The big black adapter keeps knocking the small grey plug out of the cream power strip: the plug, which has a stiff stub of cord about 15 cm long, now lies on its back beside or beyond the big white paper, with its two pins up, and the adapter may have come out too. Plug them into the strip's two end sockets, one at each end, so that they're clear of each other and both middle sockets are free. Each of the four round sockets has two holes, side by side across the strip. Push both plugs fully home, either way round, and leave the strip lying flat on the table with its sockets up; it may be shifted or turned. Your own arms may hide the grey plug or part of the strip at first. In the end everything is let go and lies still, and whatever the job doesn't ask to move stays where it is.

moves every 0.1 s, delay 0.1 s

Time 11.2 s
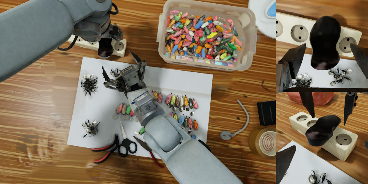C584 R488670296456541580587499549102e572589179 L480671310500599510600499501070e427554241

L499509500
L498509499e506494506
L498509499e506493507
L496507502
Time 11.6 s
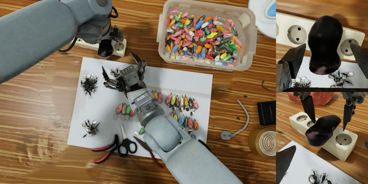C584 R488670296456541580587499549102e572589179 L481674309501599510600499500070e429553242

L498504501
L498502500
hold
hold
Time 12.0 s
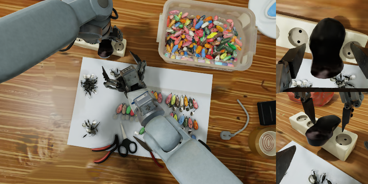C584 R488670296456541580587499549102e572589179 L480675310500599510600500501070e430552243

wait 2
L499500499500500500460
L500500499500500500460
L500500499500500500460
L500500499500500500460
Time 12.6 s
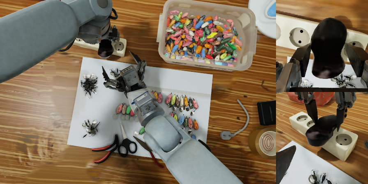C584 R488670296456541580587499549102e572589179 L480675310500599510600500500053e430552243

L500500499500500500460
L500500500500500500460
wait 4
L500498500500494500490
L500496500500489500490
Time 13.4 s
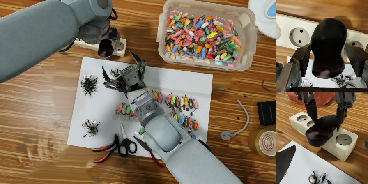C584 R488670296456541580587499549102e572589179 L480675310499599510600500504053e430553243

L502496500500487500490
L504496502500487499490
L504498502500487499490
L503498502500487500490
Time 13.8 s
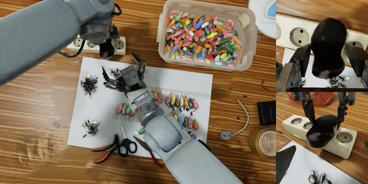C584 R488670296456541580587499549102e572589179 L480675309498600510597500522053e431555242

L502501502500487500490
L503503502501487499490
L501502502501492499490
hold
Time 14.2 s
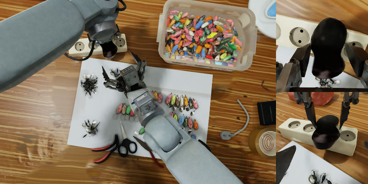C584 R488670296456541580587499549102e572589179 L480675309496599510593500537053e433556241

hold
hold
R493502509
R486504517
R481504521500501501500
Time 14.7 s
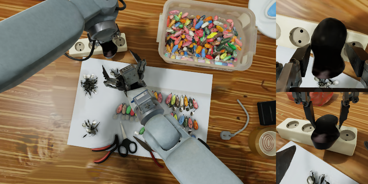C584 R486671299456541580587499549102e570589182 L480675309497599510593500538053e433556241

R481505521
R484507519e481497526
R486506518500501500500e484496526
R489505513
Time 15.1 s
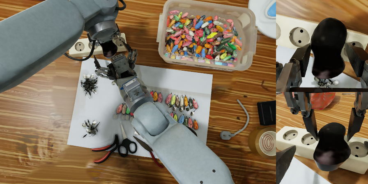C584 R480672308457540581588500547102e562589190 L480675310497599510593499538053e433556241

R490506508
R494508507
R495508506
R496507505e493496514
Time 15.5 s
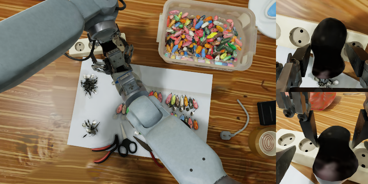C584 R478675311457540581588500547102e558588196 L480675310497599510593499538053e433556241

R496506504e494496515
R495505504
R496505501
R497505500
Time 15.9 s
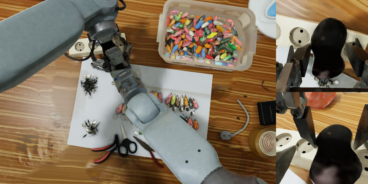C584 R477676313457540581588500547102e555587200 L480675310497599510593499538053e433556241

R498505499
R497503499
R497501499e501498506
R498501498e502498505
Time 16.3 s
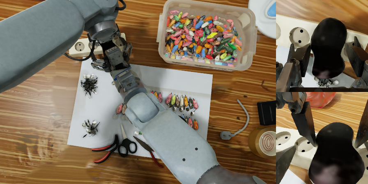C584 R477677313457540581589501546102e554586201 L480675310497599510593499538053e433556241

R499502498
hold
hold
R499501499
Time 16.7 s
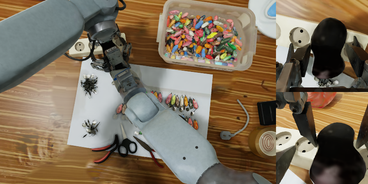C584 R477678313457540581588500547102e555586202 L480675310497599510593499538053e433556241

R499501499
hold
hold
L500495499
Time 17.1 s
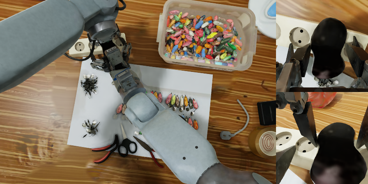C584 R477678313457540581588500547102e555586202 L480675310497599510593499538053e432556241

L500490499
L501486501
R502501500 L503483504
R502502499 L504480507
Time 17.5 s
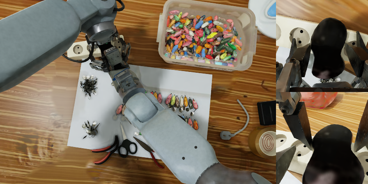C584 R476677313456539581588500547102e554586202 L479674307496600508592501538053e430556241

R503503499 L505478509
R504505498 L506482510
R504503499 L506489508
L500498502
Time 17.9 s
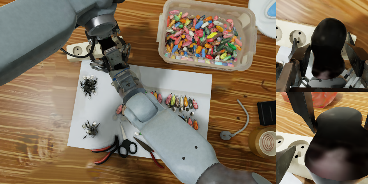C584 R476678312457540581588500547102e554586202 L480668309497599509593499538053e428554241

L500498501
L500498501
L500498501
L499499502
L499499502
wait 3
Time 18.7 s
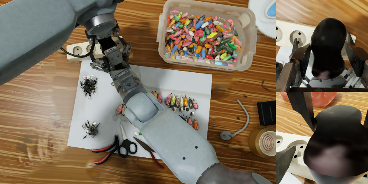C584 R476678313457540581588500547102e556586202 L480668309497599510593499538053e428554241

hold
R500496500
R500492500
R505486488
R509481478
R510480470
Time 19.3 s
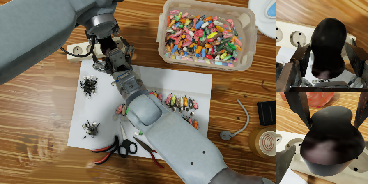C584 R481675308458542581589499546102e562587198 L480668309497599510593499538053e428554241

R502483481
R502480483e527497494
R508476480501499500500e535494493
R513477474500497499500
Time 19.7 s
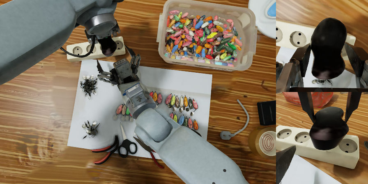C584 R487670299459542581589498546102e575586191 L480668309497599510593499538053e428554241

R502482483
R505478489500497500500 L504499499
R513473488499495498500 L507499499
R521470487499495497500 L509498499
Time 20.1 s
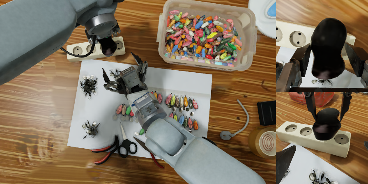C584 R492664292456545578586497551102e587583187 L481668309497599510593499538053e429554242

R508477492500496500500 L506498499
R508482491500495500500 L505498499
R519486486498493497500 L507498499501499500490
R529486484497493495500 L510498499
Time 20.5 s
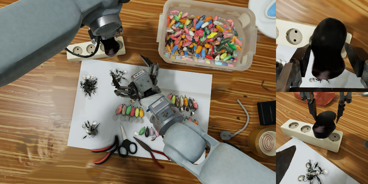C584 R500659287453549573582495557102e600577185 L483667309496599510592499538053e430554242

R513487490499495498500 L507499499
R511490490499495498500 L506500498
R519494485498493497500 L506499498
R530496484498492495500e528478493 L509499498
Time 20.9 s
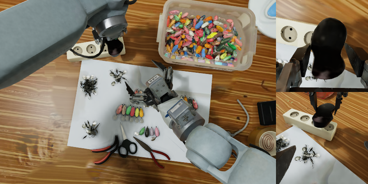C584 R509656280450555567577493564102e610570183 L486667309496599511592499538053e431554242

R517496490499495497500e516487494 L506499499
R515494490499495498500 L506499499501499500490
R520494486498493497500 L506499499
R531497485498492495500 L509499498
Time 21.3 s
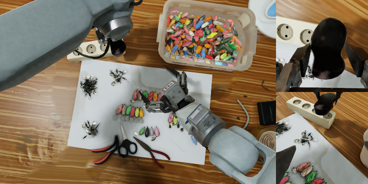C584 R520657274448560560571491570102e618563181 L488666309496599512592499539053e432555242

R515496491499495497500 L507500498
R515495492499495497500 L503500498
R519495487498493497500
R531497485498492495500
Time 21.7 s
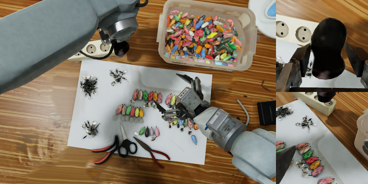C584 R529657268447566553564490576102e625555180 L490666308496599512592499538053e433555242

R516496491499495497500
R515495491499495497500
R519495487498493497500
R530497486498492495500
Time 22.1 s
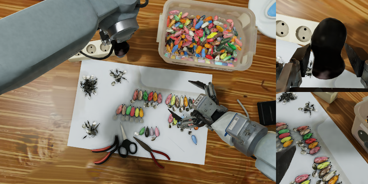C584 R539657261447571546557489582102e631546179 L490666308496599512592499539053e433555242

R516497492500495497500
R515496491499495497500
R520496486498493497500
R531497485498492495500
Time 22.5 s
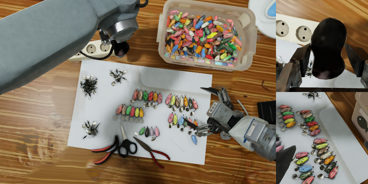C584 R549657255447575539549489587102e635539178 L490666308496599512592499539053e433555242

R517498492499495497500
R516498492499495497500
R521498487498492496500
R531498485498492495500
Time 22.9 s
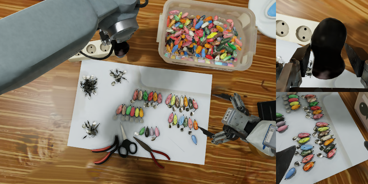C584 R558657249449580532540490591102e637532177 L490666308496599512592499539053e433555242

R518498493499495497500e503491495
R518499491498495497500
R522498487498493497500
R532499485498493495500
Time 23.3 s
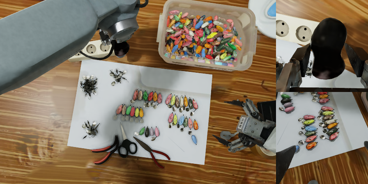C584 R568657243451583524532491594102e639526175 L490666308496599512592499539053e433555242

R519500491499496496500
R517500490498495497500
R521500485497492496500
R532501485498492494500
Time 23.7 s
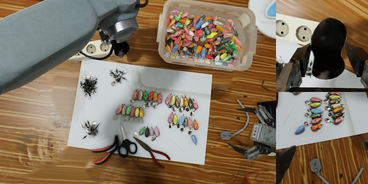C584 R578658236455588517523493597102e640521175 L490666308496599512592499539053e433555242

R518500492499495497500
R516508492498494497500
R519515489497492496500
R522518489497492495500
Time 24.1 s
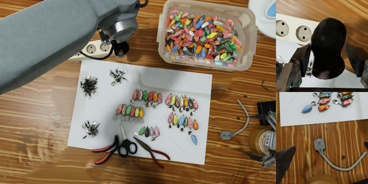C584 R588661231459591509514496599102e641519174 L490666308496599512592499539053e433555242

R512511494499495497500
R503513499500497498500
R499516500499496498500
R498517500499496499500
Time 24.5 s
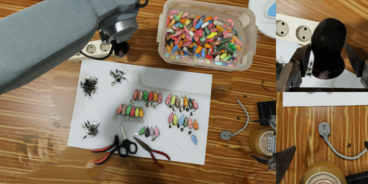C584 R593667228464593504507498600102e640523175 L490666308496599512592499539053e433555242

R499513503
R499511502500498499500
R497509501
R495507502500498500500
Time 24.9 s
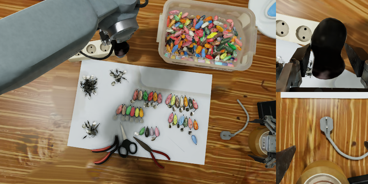C584 R594672228465594503505499600102e639527176 L490666308496599512592499539053e433555242

R497507502
R497507502500498500500
R497507501
R496504502
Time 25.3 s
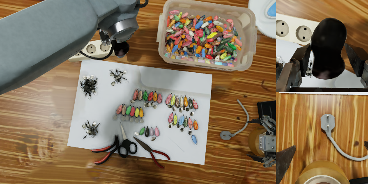C584 R595675227466594502503499600102e638529177 L490666308496599512592499539053e433555242

R495501503
R495499503
R494499503
R495499502
R495499502
R495500502
